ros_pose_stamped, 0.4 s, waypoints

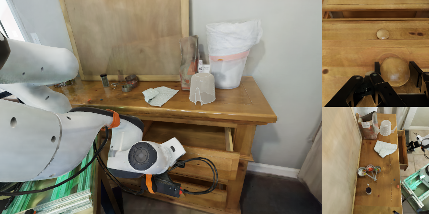R 382 -116 -185, 38 53 -76, -81 58 0, 47. Camera 234 -586 355, 23 85 -47, 95 -31 -10
pose: {position: {x: 0.3818, y: -0.1158, z: -0.1851}, orientation: {x: -0.429, y: 0.835, z: 0.157, w: 0.308}}
gripper: {position: 0.0470}

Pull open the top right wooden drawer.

pose: {position: {x: 0.3624, y: -0.1436, z: -0.1859}, orientation: {x: -0.435, y: 0.838, z: 0.151, w: 0.292}}
gripper: {position: 0.0074}
